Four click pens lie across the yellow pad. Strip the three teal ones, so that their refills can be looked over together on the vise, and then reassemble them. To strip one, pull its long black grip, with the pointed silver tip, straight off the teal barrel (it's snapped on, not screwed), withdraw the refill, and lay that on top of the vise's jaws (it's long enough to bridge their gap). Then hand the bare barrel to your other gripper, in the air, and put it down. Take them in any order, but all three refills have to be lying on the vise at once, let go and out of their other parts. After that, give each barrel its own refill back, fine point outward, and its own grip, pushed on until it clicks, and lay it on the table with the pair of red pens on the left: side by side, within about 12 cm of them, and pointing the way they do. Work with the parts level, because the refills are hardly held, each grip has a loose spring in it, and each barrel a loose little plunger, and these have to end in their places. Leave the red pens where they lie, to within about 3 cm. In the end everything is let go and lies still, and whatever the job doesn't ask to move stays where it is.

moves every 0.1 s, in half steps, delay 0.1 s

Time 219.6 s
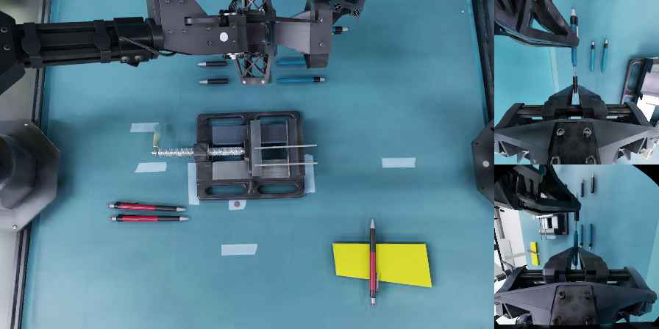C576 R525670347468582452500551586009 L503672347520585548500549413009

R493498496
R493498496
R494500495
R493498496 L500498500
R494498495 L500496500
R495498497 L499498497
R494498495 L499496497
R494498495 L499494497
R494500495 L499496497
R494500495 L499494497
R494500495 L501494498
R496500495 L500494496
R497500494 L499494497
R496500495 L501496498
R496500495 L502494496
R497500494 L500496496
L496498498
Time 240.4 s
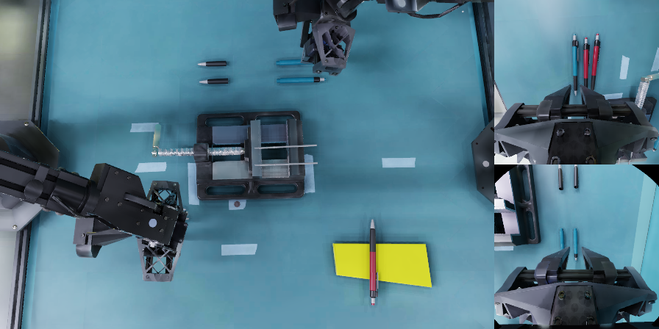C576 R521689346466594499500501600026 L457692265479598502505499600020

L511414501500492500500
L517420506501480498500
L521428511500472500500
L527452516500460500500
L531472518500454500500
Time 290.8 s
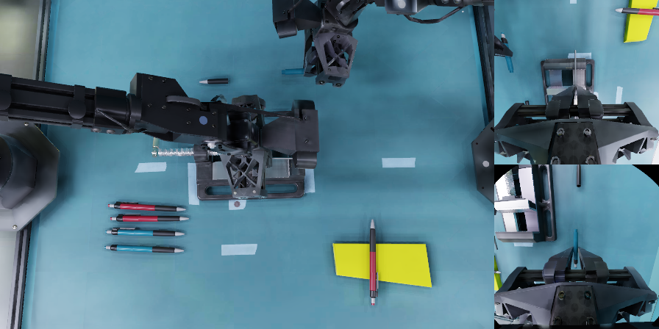C576 R522686338469593482499519598009 L502681296533594504500504400000

R506404546448502505492 L451466634533498497500
R505432534458502503492 L445470641535498498500
R501448528470500502492 L444470642538500497500
R498466517485500503492 L443474641538500497500
R494478508494500503492 L443474640538500497500
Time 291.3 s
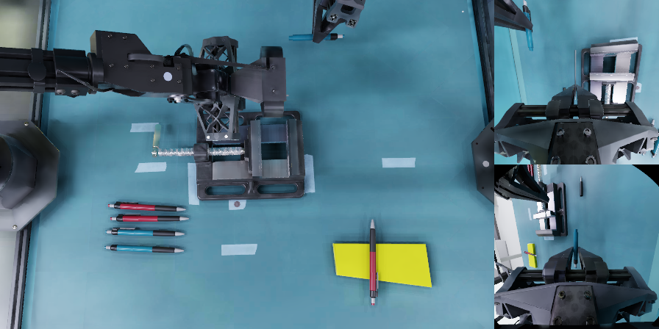C576 R525671345468582453500550587009 L491676326534590529501531405000

R494484508 L449474625532500499500
R494486508 L454476611530500500500
R494486508 L477482576521500499500
R494486508 L496486547514500498500
R495490509 L518488521506500497500
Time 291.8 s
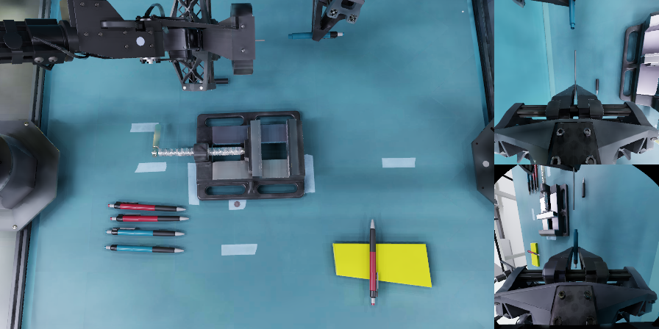C576 R524670345468582452500550586009 L483673346534583545499548412000

R500494504 L531492509
R498494504 L535494507
L533494501
L522492500
L515490501
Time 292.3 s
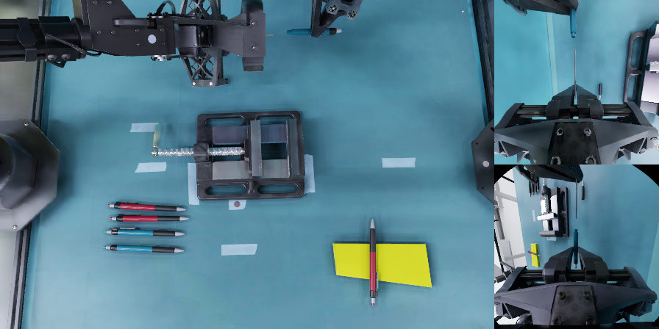C576 R524669346467582452500550586009 L488673347534582546500549413000

L509492505
L509492505
L509494505
L509492505
L505494503
L503496504
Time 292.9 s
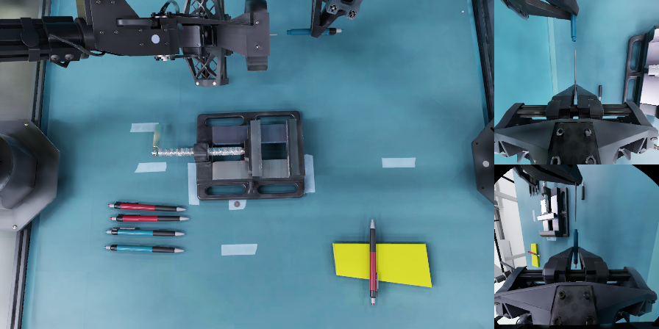C576 R524669346467581452500550586009 L489672347534582546500549413000

L501498503
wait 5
L502502501
hold
L504502500
L506502501
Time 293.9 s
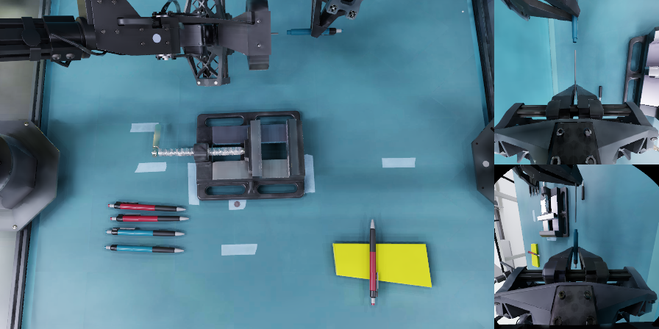C576 R524669346467581452500550586009 L489672347535582546501549413000

L508500502
L507500499
L505500498
L507498499
L504500500
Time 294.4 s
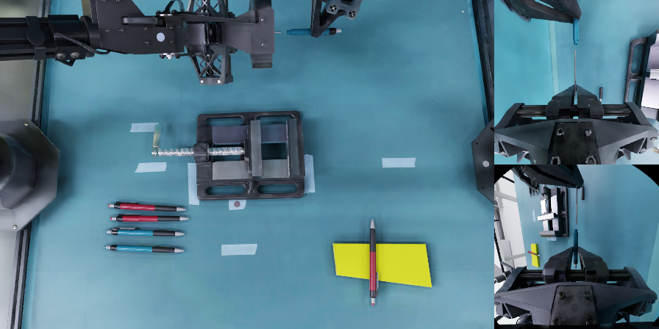C576 R524669346467581452500550586009 L490672348534582546501549413000

L504502497
L502502496
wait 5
L502500496
L504498497
L504498497
L504498497
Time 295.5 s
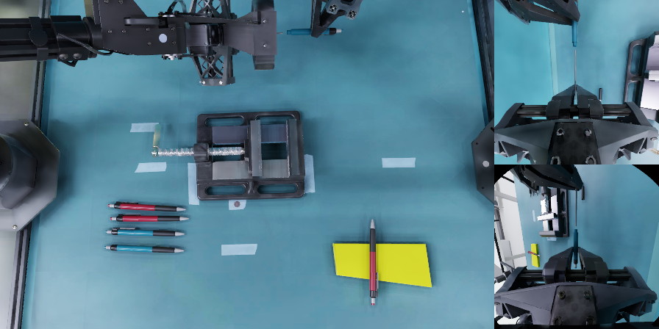C576 R524669346467581452500550586009 L491672347535582546501549413000

L503496499
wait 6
L502500501
hold
L502500501
L504500502
L505502503
L503502504
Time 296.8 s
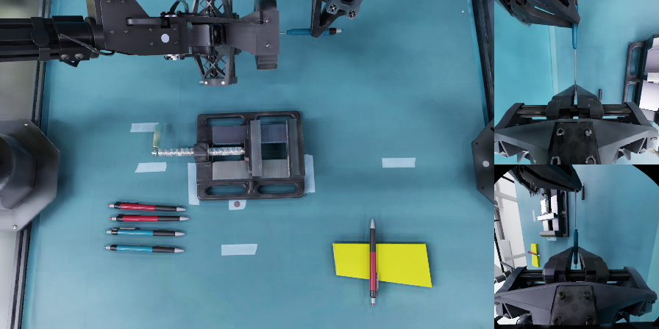C576 R524669346467581452500550586009 L492672347535582546501549413000

L501500503
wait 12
L502500501
L504502502
L508500502
L511500501
L512500499
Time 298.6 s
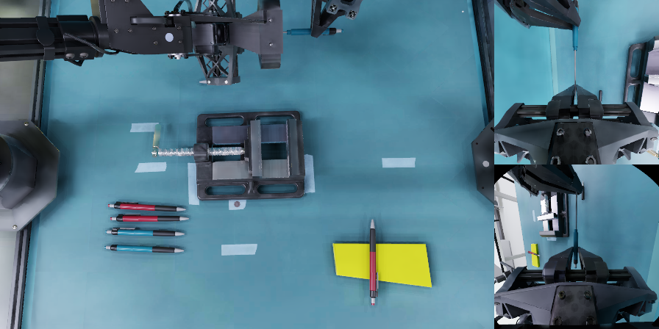C576 R524669346467581452500550586009 L493672348534582546501549413000

L513500500
L515500497
L514498498
L516498495
L522498493
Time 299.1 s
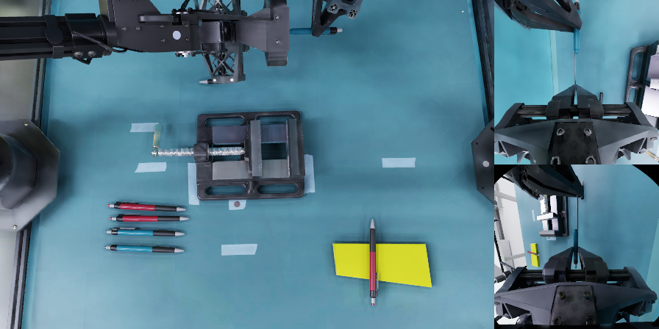C576 R524669347467582453500550587009 L495672349533582547502549413000

R497498496 L500500500500500500500
R496498495 L500500500
R494498495
R495498493
R494500495 L492500498
R495500493 L485498499
R494498495 L468498497
R498500495 L459492497
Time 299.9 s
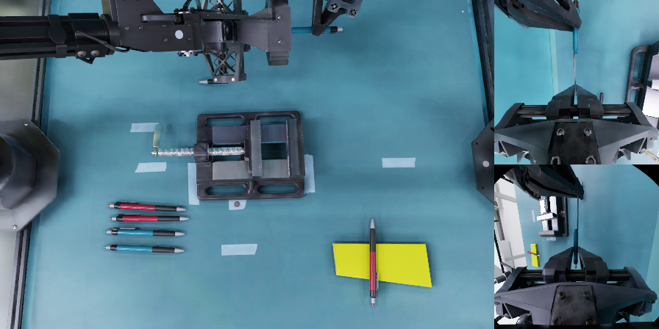C576 R523669346466581453500550586009 L494673348533582546501549413000

R504502502 L461496502
R510502507 L462494508
R510502507 L466494505
R509502509 L466494505
R507502508 L471496503
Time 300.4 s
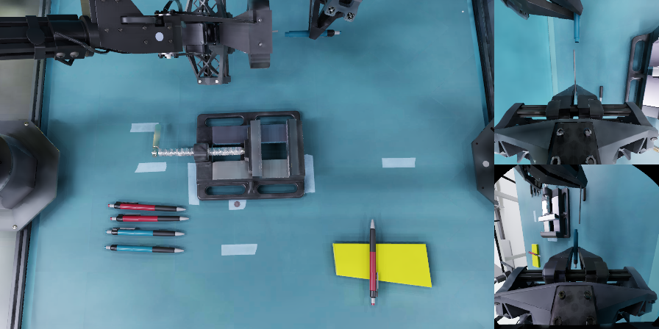C576 R523669345467581452499551586009 L488673348534582546501549413000

R504502505 L481496506
L491496504
L498496504
L503496504
L505496503
L510496503
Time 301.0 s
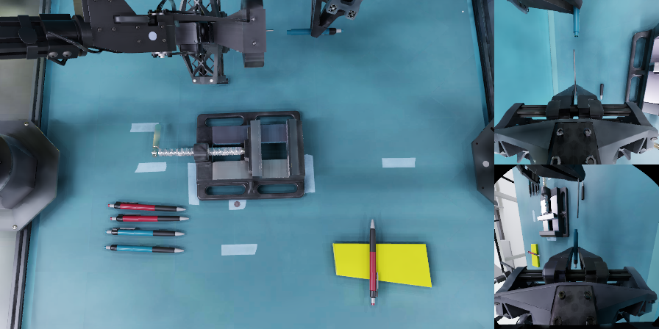C576 R524669346467582453500550586009 L487673348534582546501549413000

L511500501
L506500501
L504500500
hold
hold
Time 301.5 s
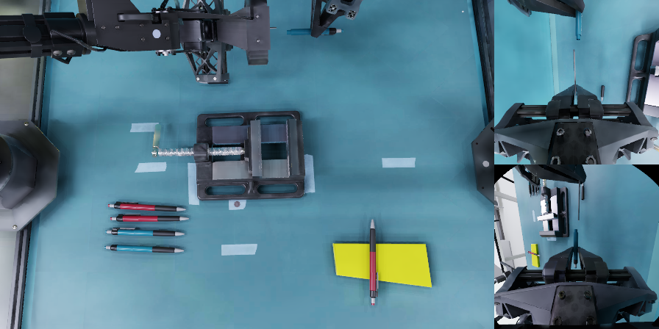C576 R524669346467582453500550586009 L488672349534582547502549413000

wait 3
L502500496
L503500495499500502500
L503500495500500504500
L506500492501500507500
L509498491501502507500
L508498493501502507500
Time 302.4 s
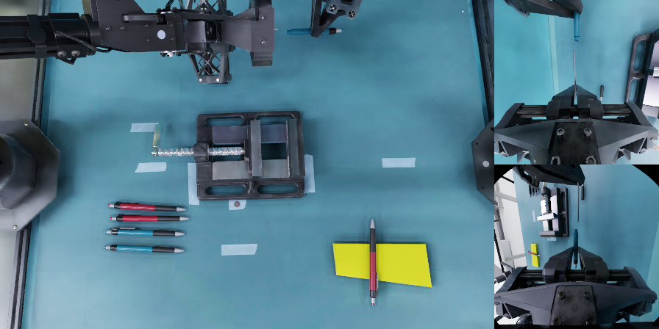C576 R524669346467582453500550586009 L489672348531583547500549413000

L505498494
L505498496
L504498497
hold
hold
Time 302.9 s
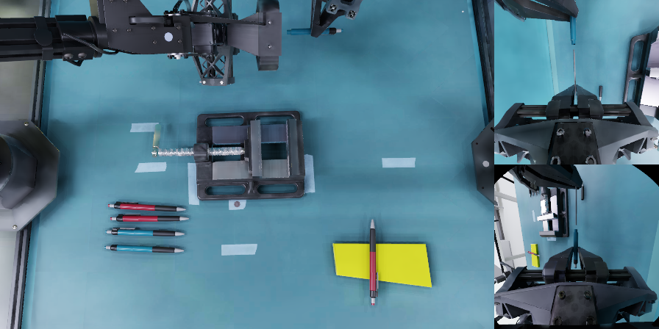C576 R524669346467582453500550586009 L490672347529583547498549413000

hold
L503498499
L504498500
L507500499
L509500500
L512500499
L514500498
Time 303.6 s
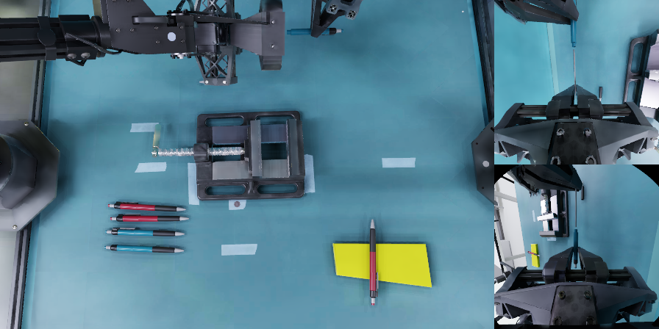C576 R524669346467582453500550586009 L492672347529583547499549413000

L514500498
L513500500
L514500498
L515498501
L516498499
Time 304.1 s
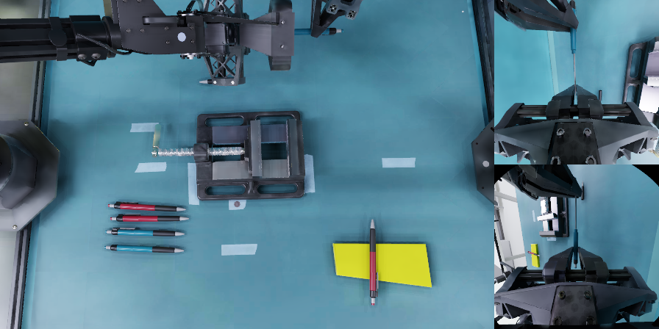C576 R524669346467582453500550586009 L495672347529583547499549413000

L516498499
L514500498
L512500499
L514500498
L514500498499502502500
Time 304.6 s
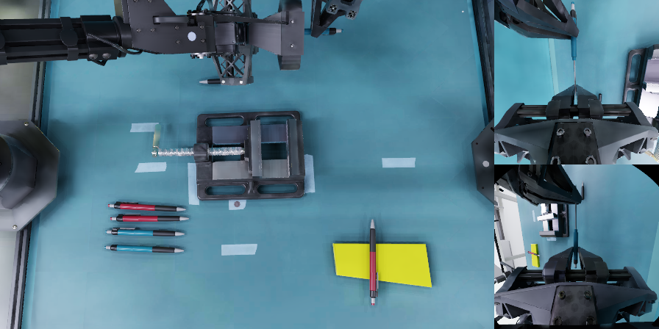C576 R524669346467582453500550586009 L498672347529583547499549413000

L516500499
L516500499
L513498500
L513500500
L514500498
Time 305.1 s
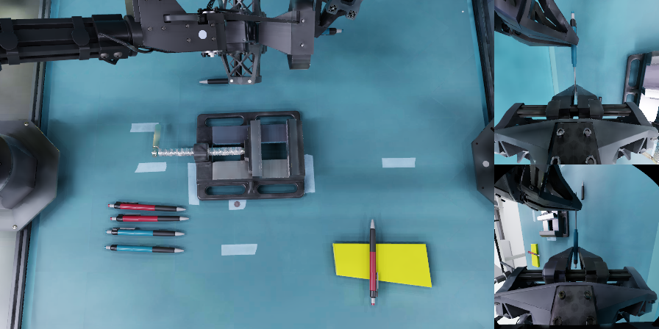C576 R524669346467582452500550586009 L501672347529584546498549413000

L516500499
L514502498
L514500498
L514500498
L512500499
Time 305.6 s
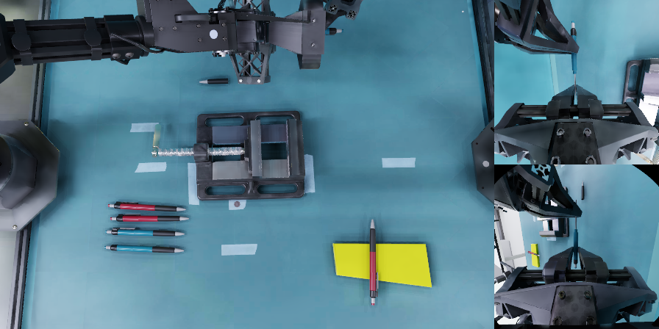C576 R524669346467582452500550586009 L505672347529584546498549413000

L514500498
L513502497
L509500496
hold
hold
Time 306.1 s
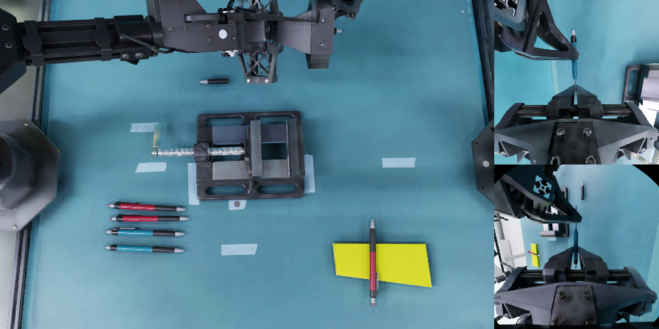C576 R524669346467582453500550586009 L507672347529584546498549413000

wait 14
L500498500501502498527
L500498500500502500527
L500500500500500500518
L496500507
L496498512
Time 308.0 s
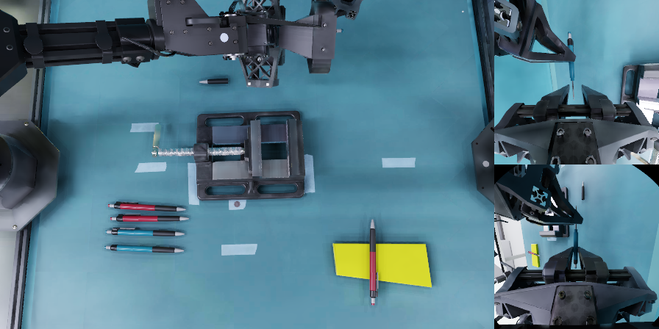C576 R524669346467581452500550586009 L508672346530584546496549413026

L495498509
L496498507
L494490503
L493484496
L488468489
L485456481
L466454474488500496500
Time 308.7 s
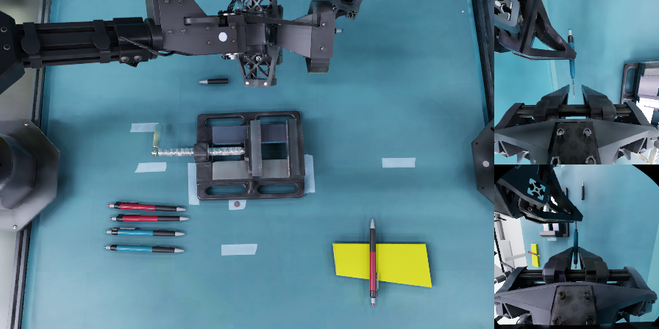C576 R524669346467581452500550586009 L506671346528584546497549413026

L449462469478502495500
L415480469456500493500
L389494474442496490500
L382516484436490489500
L388536481438488488500
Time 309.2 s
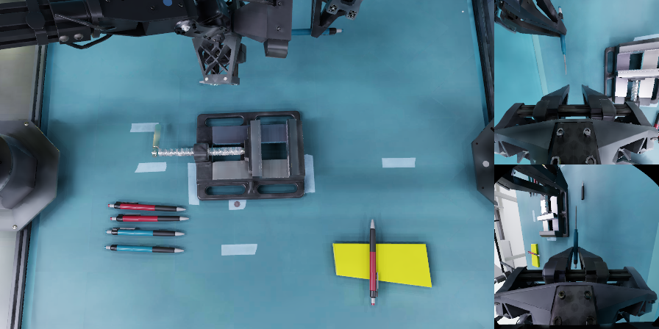C576 R524669346467582452500550586009 L488667339531593517496520402026

L427560480457490491500
L461572484474494493500
L489580487488498496500
L494590490493498501500
L495576497
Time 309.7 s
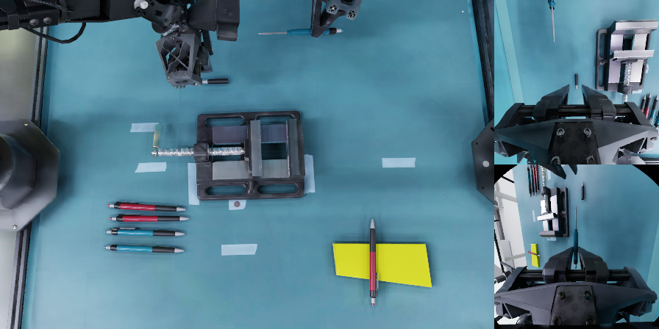C576 R524669346467582452500550586009 L479681337535594501500501400026

L496556495
L495536497
L495520497
L495514497
L495512497
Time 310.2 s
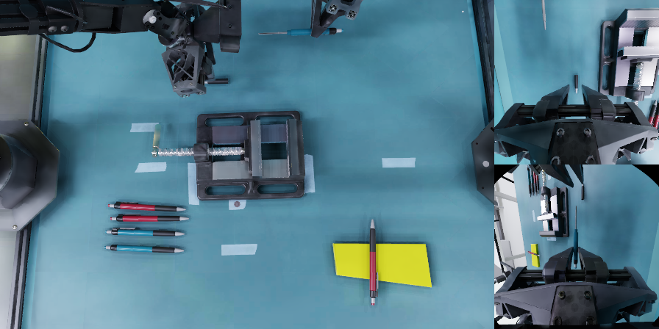C576 R524669346467582452500550586009 L479687337535594501501501400026

L493512496
L495510497
L496504498
hold
hold
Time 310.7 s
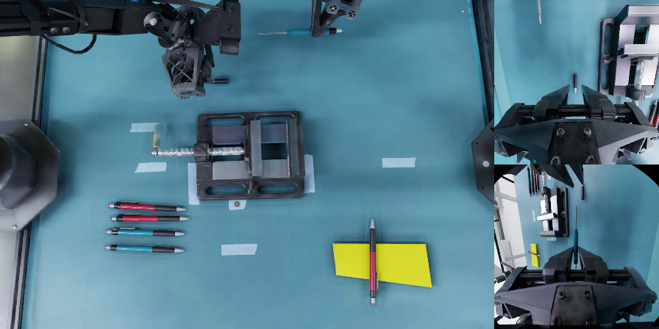C576 R524669346467582453500550586009 L478689337534594500501499400026

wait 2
L502510501
L504518502
L504534502500496500500
L502542501
L503538499
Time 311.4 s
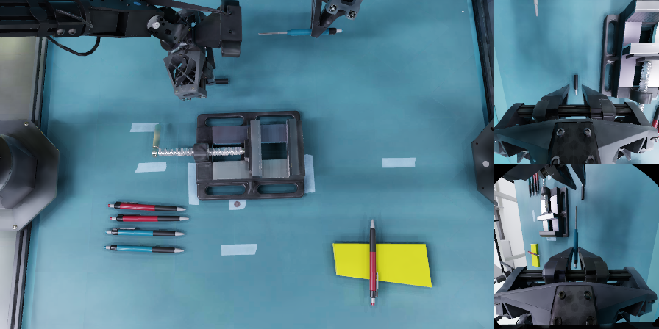C576 R524669346467582452500550586009 L479694337534594501503500400026

L502534496
L504518497
L500508496
L500502496
L500502496
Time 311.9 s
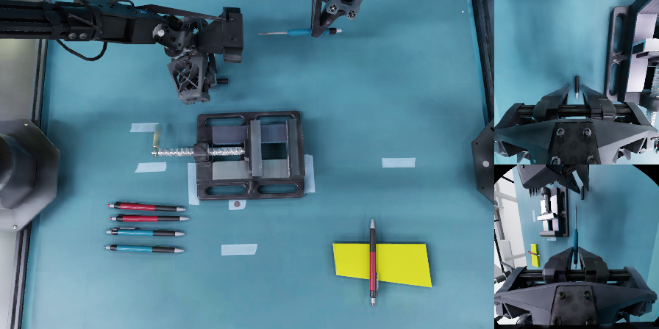C576 R524669346467582453500550586009 L479697338535594501503500400026

L500502496
L500502496
L500502496
L500502496
L498502495500500500474
L500502496500500500474
L498504495499500502487
L500502496500500500492
L500502496500502500492
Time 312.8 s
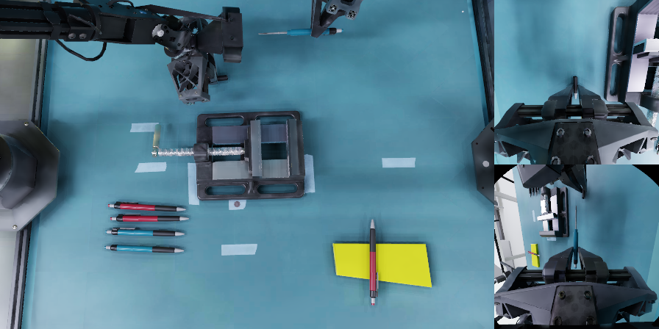C576 R524669346467582453500550586009 L479698338535594501503500400009

L499502497500502500492
L500486496
L500472496
L504440502512500502492
L514406516525500499492
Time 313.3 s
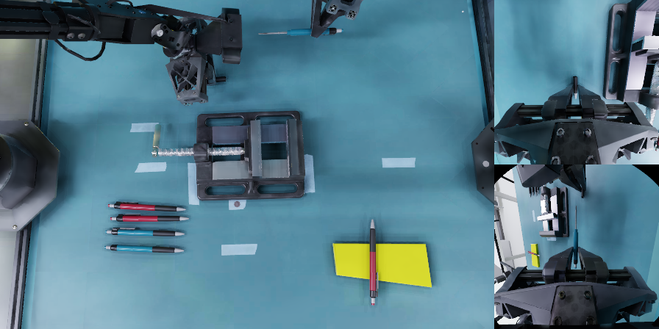C576 R524669346467582453500550586009 L477696338533595502504501400009

L526392527544506498492
L534392534554508496492
L535402536561510495492
L536406539562510494492
L540422532550510494492
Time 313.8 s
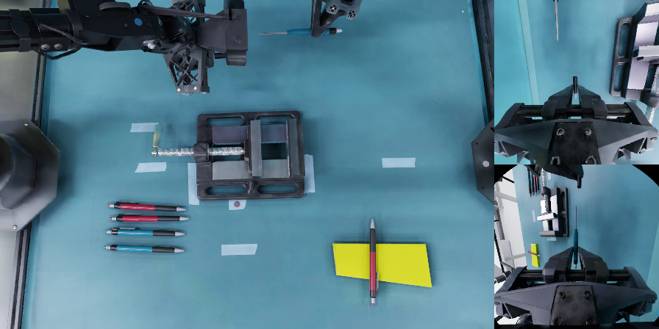C576 R524669346467582453500550586009 L480679344531589534501535406009

L542436524537508494492
L544454516521504495492
L545468510512502495492
L541478503505500496492
L536484501
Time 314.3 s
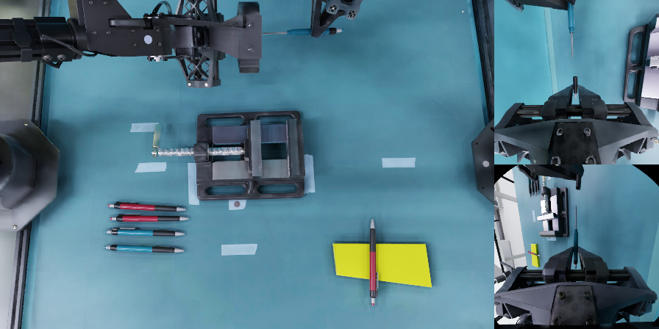C576 R524669346467582453500550586009 L486673347533583546498549413009

L529482501503500495492
L520484501
L518484500503500495492
L516486499
L515484501
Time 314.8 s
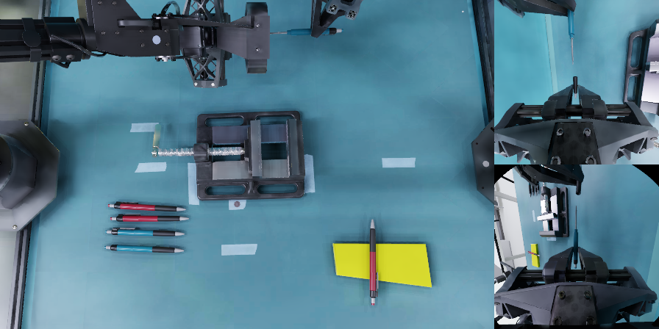C576 R524669346467582453500550586009 L488673347533583546498549413009

L515482501
L513486497
L507494499
L504496500
hold
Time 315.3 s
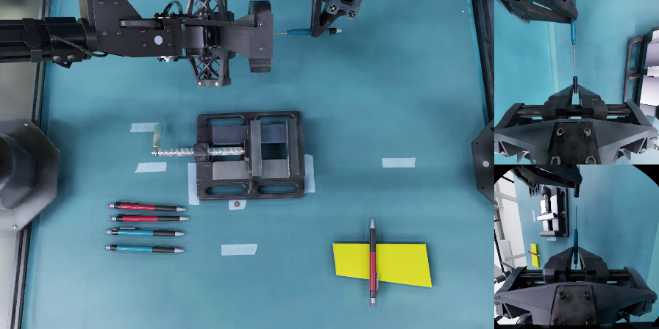C576 R524669346467582453500550586009 L490671347534581547499550413009

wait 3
L502500501499498502492
L506498501500494504492
L508500497499494506492
L509502496500494509492
L509502496498494508492
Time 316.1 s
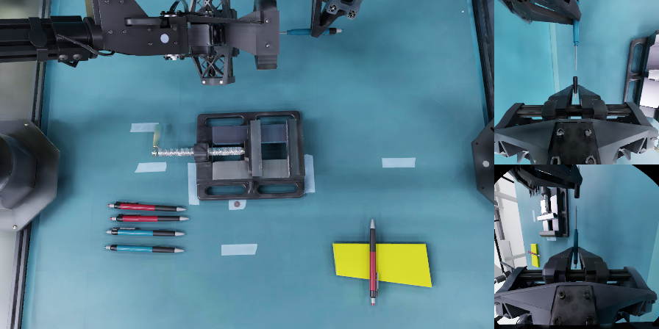C576 R524669346467582453500550586009 L491671347530582548501550414009

L509502496499494506492
L506502497500496504492
L502502496
hold
hold
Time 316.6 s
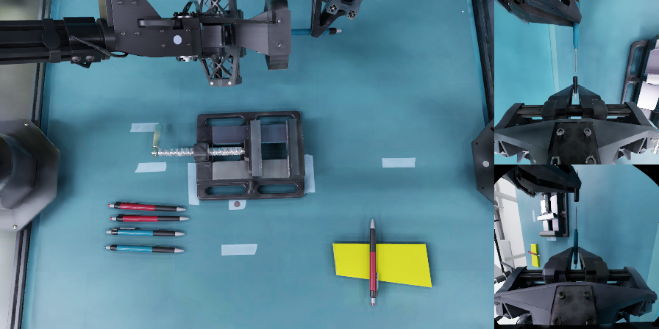C576 R524669346467582453500550586009 L492671347527583549502550413009

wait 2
L503500499
L504502497
L507500499
L512498499
L513498500
L516498499
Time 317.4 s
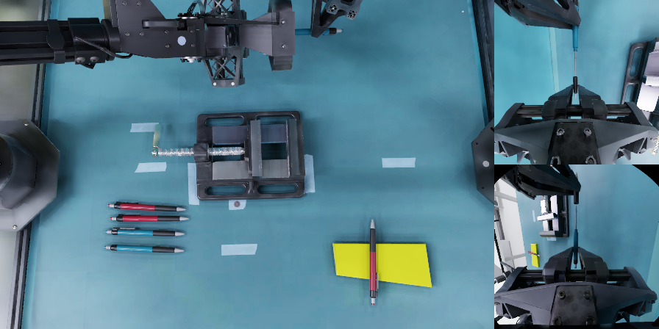C576 R524669346467582453500550586009 L493671347526583549502550414009

L516500499
L517500498
L516500499
L514500498
L514498498
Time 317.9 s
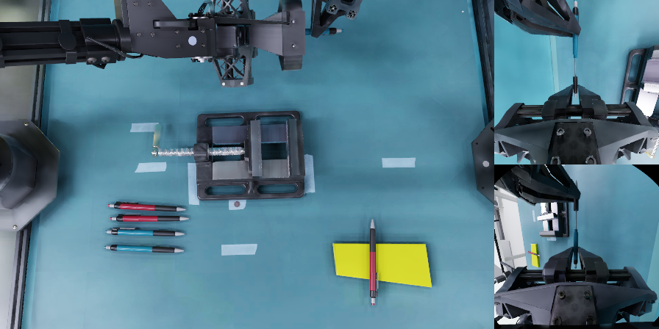C576 R524669346467582453500550586009 L497671346526583549502550413009

L516498499
L513500500
L514500498
L516498499
L513498500
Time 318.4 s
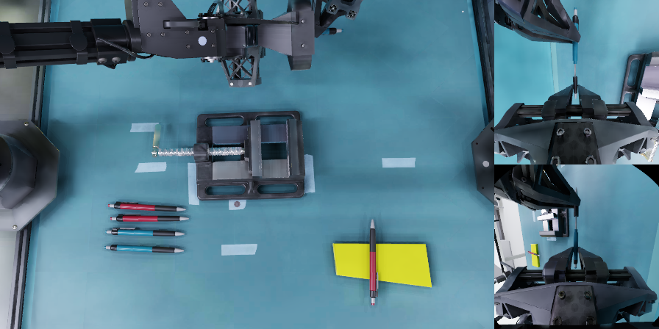C576 R524669346467582453500550586009 L500671346526583549502550413009

L514496498
L514498498
L514498498
L514498498
L514500498
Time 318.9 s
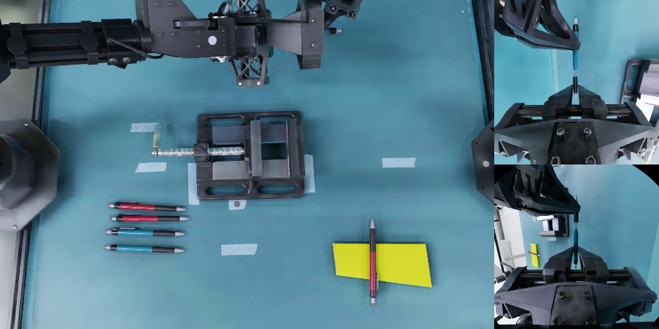C576 R524669346467582453500550586009 L503671347526583549503550413009

L514498498
L510498498
L506498497
hold
hold
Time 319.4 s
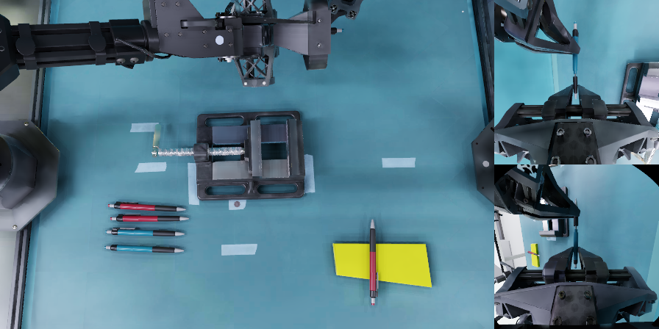C576 R524669346467582453500550586009 L505671347526583549502550413009

hold
L503496499
L505498498
L508498497
L512498499
L516498499
L519498498
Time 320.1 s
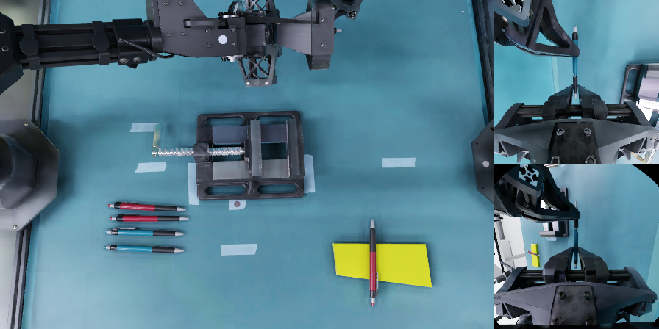C576 R524669346467582452500550586009 L506671347526583549502550413009

L521498499
L524498497
R496500495 L530496495
R492498494 L531496491
R490498493 L528494490
